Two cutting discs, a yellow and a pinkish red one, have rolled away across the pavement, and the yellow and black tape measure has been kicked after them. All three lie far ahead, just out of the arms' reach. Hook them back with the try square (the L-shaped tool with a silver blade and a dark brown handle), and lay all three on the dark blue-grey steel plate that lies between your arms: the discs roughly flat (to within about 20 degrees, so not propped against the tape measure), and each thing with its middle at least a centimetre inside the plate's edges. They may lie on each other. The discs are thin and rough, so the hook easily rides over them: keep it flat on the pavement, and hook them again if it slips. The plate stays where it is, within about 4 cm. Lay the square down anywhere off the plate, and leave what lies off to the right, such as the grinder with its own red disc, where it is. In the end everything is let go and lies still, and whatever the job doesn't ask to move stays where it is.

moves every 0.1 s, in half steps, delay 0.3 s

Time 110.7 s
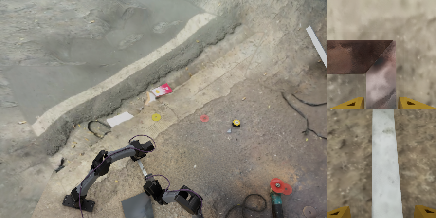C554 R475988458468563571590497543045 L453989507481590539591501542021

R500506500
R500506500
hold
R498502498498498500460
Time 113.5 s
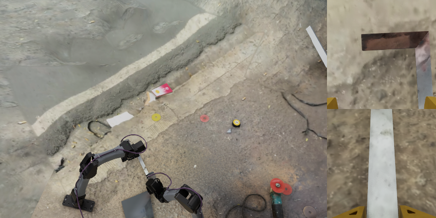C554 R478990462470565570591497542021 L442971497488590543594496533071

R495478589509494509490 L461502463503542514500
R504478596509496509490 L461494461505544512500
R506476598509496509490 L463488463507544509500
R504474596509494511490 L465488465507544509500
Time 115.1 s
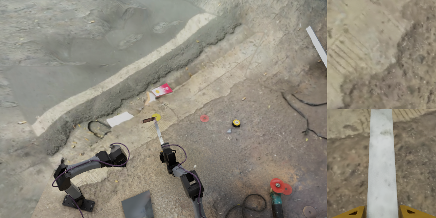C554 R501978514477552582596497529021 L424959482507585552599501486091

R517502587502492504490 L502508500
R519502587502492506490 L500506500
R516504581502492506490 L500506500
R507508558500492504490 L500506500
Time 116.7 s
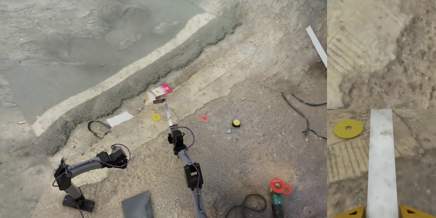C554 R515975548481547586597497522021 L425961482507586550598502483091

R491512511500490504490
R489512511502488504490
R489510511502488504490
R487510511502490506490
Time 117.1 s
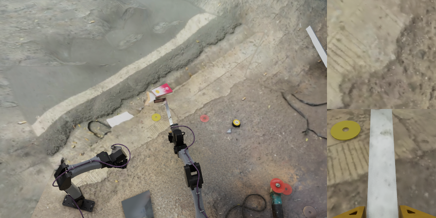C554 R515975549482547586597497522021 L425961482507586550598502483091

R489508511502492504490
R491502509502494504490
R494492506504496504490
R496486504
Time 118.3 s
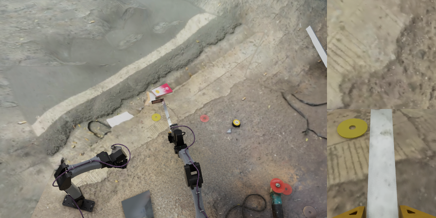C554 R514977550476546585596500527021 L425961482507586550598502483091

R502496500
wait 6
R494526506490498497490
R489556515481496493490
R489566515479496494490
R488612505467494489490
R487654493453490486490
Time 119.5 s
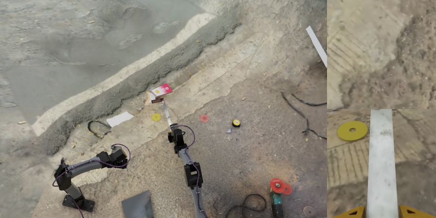C554 R513975552476545586596500527021 L425961482507586550599502483091

R489644485455490488490
R492624473461492489490
R495606464463492491490
R494586472471492492490
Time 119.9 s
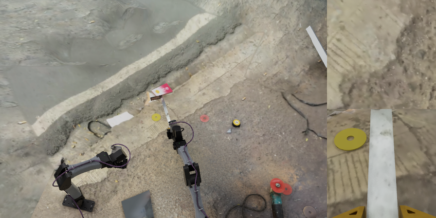C554 R512979558476547585596499528021 L425961482507586550599502483091

R492574479475492494490
R494574476475492494490
R494572474478492496509
R496570474478494496500
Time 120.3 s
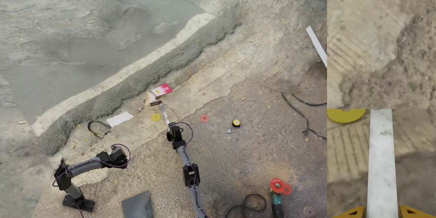C554 R512987557477556580596499529021 L425961481507586550598502483091

R496566476480494496500
R496564476480494496500
R498574474478494496500
R499586468473494494500
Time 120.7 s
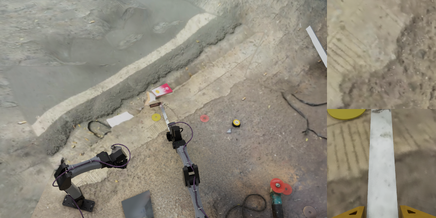C554 R511987558476557579595498530021 L425961481507586550598502483091

R499586466471496494500
R501578460469496492500
R503564458469496492500
R506544451473498494500
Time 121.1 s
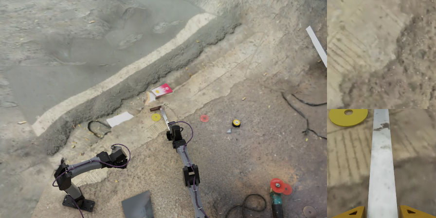C554 R511987558476556579595498530021 L425961481507586550598502483091

R508536445475498494500
R513528435477496494500
R517494436486496497500
R521492432488496497500
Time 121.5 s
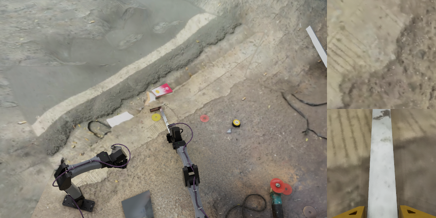C554 R512994555476562575595499531021 L425961482507586550599502483091

R523490434490496497500
R525490436492498497500
R527490436492498499500
R527490436492498499500
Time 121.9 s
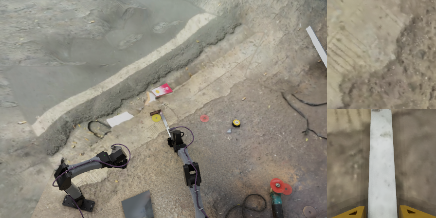C554 R513996548476565572594499533021 L425961482507586550599502483091

R527490436492498499500
R529490435494498498500
R529490434494498498500
R529490434492498499500
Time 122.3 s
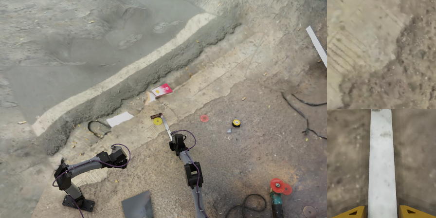C554 R516996541475566571594499534021 L425961482507586550599502483091

R529490435492498499500
R527490434492498497500
R527490432494498496500
R527490430494498496500
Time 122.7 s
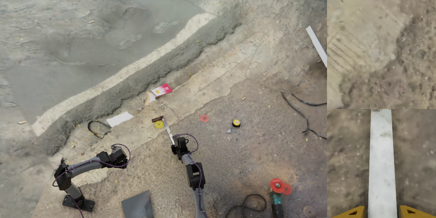C554 R519996534473566571593500536021 L425961482507586550599502483091

R525490430494498498500
R525490430494498498500
R522492428494500498500
R522492428494500496500
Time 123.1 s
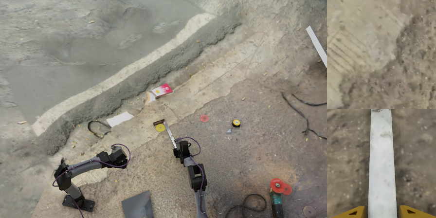C554 R523996527473566570593500536021 L425961482507586550599502483091

R522492428494500496500
R522492428494500496500
R522492428494500498500
R522494428494500498500
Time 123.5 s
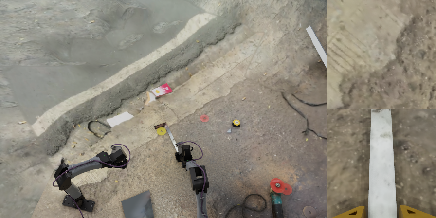C554 R525996519472565570593500537021 L425961482507586550599502483091

R522494428494500498500
R522494428
R522494428494500498500
R522494428494500498500
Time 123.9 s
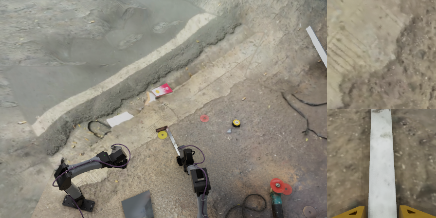C554 R528996511473565570593500537021 L425961482507586550599502483091

R522496426
R515496443
R516496445
R514496447
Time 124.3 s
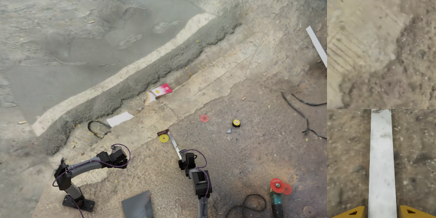C554 R531995504473566570593500536021 L425961482507586550599502483091

R515496443
R512496451494500498500
R511496457
R511498457
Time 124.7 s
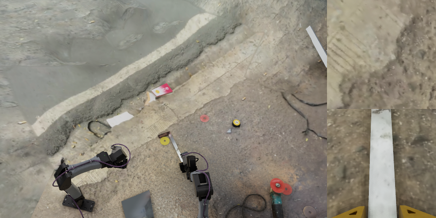C554 R532995499473565571593500536021 L425961482507586550599502483091

R512496453
R512498453
R512498453494500498500
R511498457
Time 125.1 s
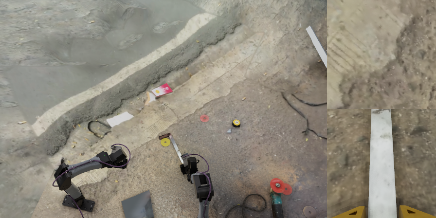C554 R533995496473565571593500536021 L425961482507586550599502483091

R509498461
R507498467
R506498469
R506498469494500498500
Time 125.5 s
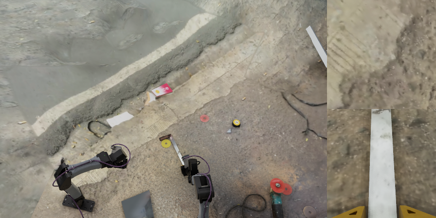C554 R534995494473565571593500536021 L425961482507586550599502483091

R504498474
R503498484
R501500492
R502502496
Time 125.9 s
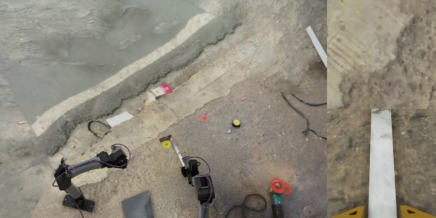C554 R535995491473566570593500536021 L425961482507586550599502483091

R502504496
R500504496
R500504498
R500504498
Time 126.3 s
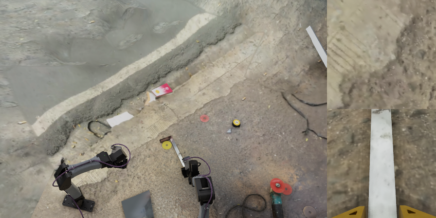C554 R535994490473567570593500537021 L425961482507586550599502483091

hold
hold
hold
R500502500500500500490
hold
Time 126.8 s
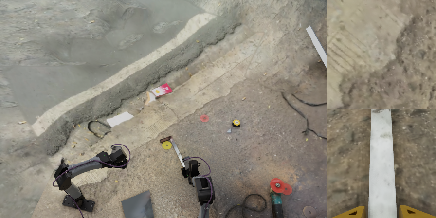C554 R535994490473567569593500537021 L425961482507586550599502483091

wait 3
R498488506
R495476512
R499456536504506500490
R503438558506510502490
R518430577512516501490
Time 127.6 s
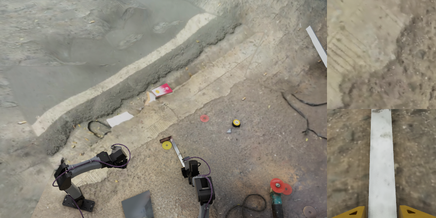C554 R535994490473567569593500537021 L425961482507586550599502483091

R535426591518520501490
R550422602522524502490
R543434591522522504490
R547446589522522504490
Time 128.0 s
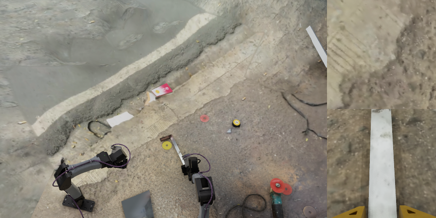C554 R535991494475570567594500535021 L425961482507586550599502483091

R551458586520520504490
R562458595520522504490
R553456586522520504490
R555450588526520504490
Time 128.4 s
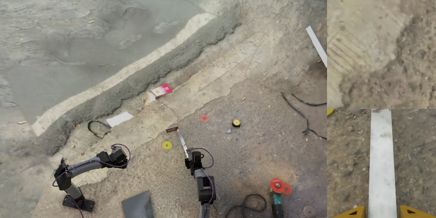C554 R543984502480567572596499527021 L425961482507586550599502483091

R557448590526520504490
R566448601528522504490
R557450588526520502490
R559452588528520502490
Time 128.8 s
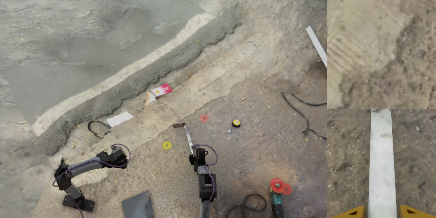C554 R551983509486566574598499520021 L425961482507586550599502483091

R561454589528520502490
R572454599530522502490
R563454585528520502490
R565450585528520502490
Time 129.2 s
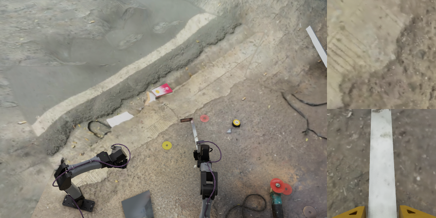C554 R560982517491563577599498513021 L425961482507586550599502483091

R565448591530520502490
R570450599532520501490
R563456583528520502490
R558460574526518502490
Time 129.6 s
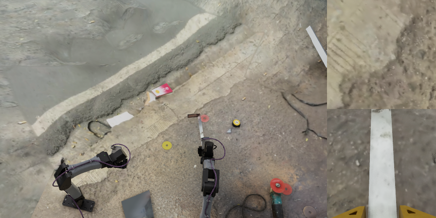C554 R569981524497560580600498505021 L425961482507586550599502483091

R550460570526516502490
R544458571526516500490
R541458565526516500490
R537460559524514500490
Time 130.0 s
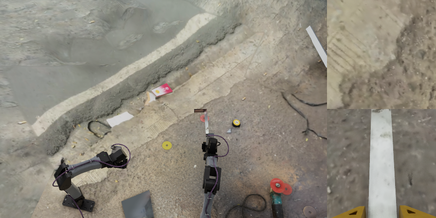C554 R577981532502557582600499499021 L425961482507586550599502483091

R534462553524514500490
R534462551524512500490
R532462550524512500490
R532462552524512498490
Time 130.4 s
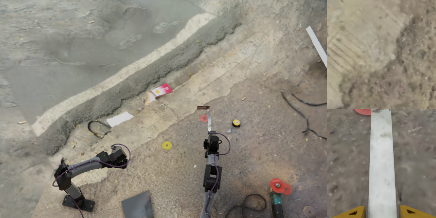C554 R580980536504555583600499496021 L425961482507586550599502483092

R532460552524512498490
R528460548524512498490
R523460542522510500490
R521462538522510500490
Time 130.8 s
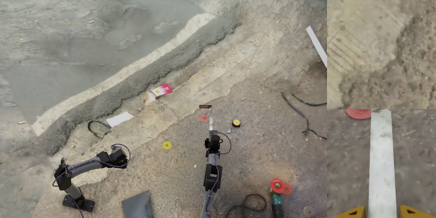C554 R583980539506554584600499494021 L425961482507586550599502483092

R519462537522510498490
R519462537522508498490
R519462537522508498490
R515462533522508498490
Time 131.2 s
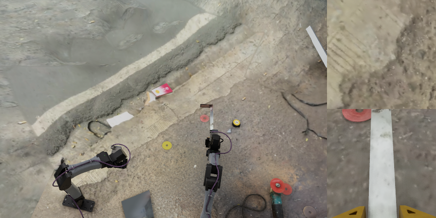C554 R584980539506554584600499493021 L425961482507586550599502483092

R512464527520506498490
R510464521518504499490
R506466520516502497490
R503472514512500497490
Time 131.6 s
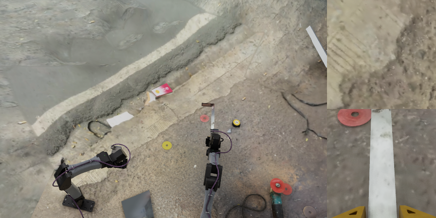C554 R585980541509553585599500490021 L425961482507586550599502483092

R501482508508500497490
R498492504
hold
R498504498
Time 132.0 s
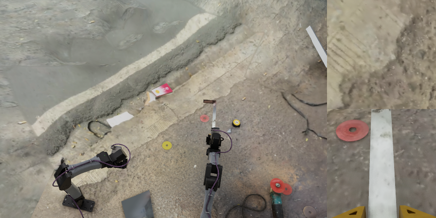C554 R586976544510547588599500488021 L425961482507586550599502483092

R498504498
R498504498
R498504498
R498504498
R498504498
R498504498
R498504498
R498504498
R514508501
R528512504
R537538505
R542560503
R526566500490490501490
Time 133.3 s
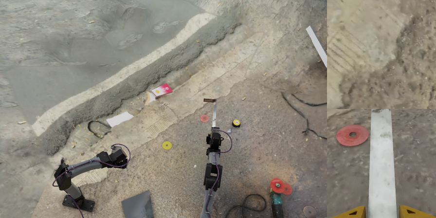C554 R587975544511545588599500488021 L425961482507586550599502483092

R506556502484480501490
R490538505480472502490
R482526503476468502490
R482538497468466503490
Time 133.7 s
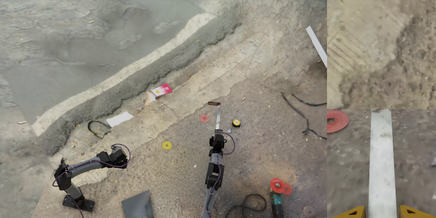C554 R594985544513549586599499485021 L425961482507586550599502483092

R481560487460464505490
R482572479460468505490
R480576470462474507490
R477564466469480509490
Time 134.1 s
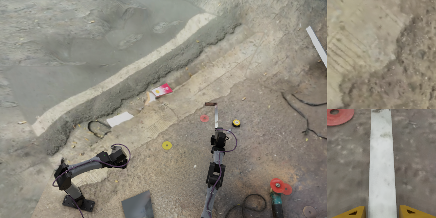C554 R594985548505554584600497496021 L425961482507586550599502483092

R478544472477484510490
R480524479485488509490
R483514485491488507490
R485516483491490507508
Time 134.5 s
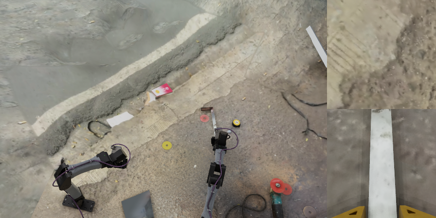C554 R594993547499564577600496504021 L425961482507586550599502483092

R484518481491490509500
R484516475493492507500
R486516471493494507500
R485516461492494505500
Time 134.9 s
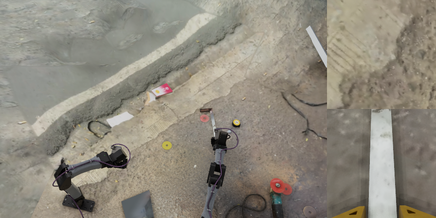C554 R593993546497565576600497506021 L425961482507586550599502483092

R484512451490496505500
R483506439490496503500
R485504433490496503500
R486504431490498503500
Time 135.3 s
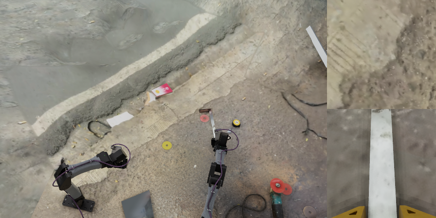C554 R593994545495564576600499508021 L425961482507586550599502483092

R488502431490498503500
R490502431490498503500
R490502431490498503500
R490502431492500501500
